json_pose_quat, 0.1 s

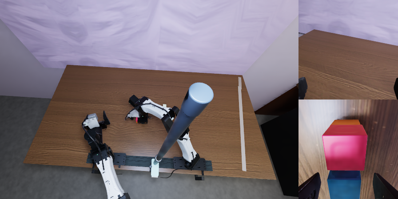R 272 60 46, 0 0 -100, 100 1 0, 54. L 223 336 206, 95 29 -11, 29 -95 7, 96. Camera -100 18 1009, 49 1 -87, 5 -100 2
{"right": {"position": [0.272, 0.060, 0.046], "rotation": [0.001, -0.703, -0.711, 0.002], "gripper": 0.054}, "left": {"position": [0.223, 0.336, 0.206], "rotation": [0.074, -0.734, -0.134, -0.661], "gripper": 0.096}}

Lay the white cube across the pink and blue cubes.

{"right": {"position": [0.280, 0.060, 0.084], "rotation": [0.001, -0.704, -0.711, -0.009], "gripper": 0.055}}
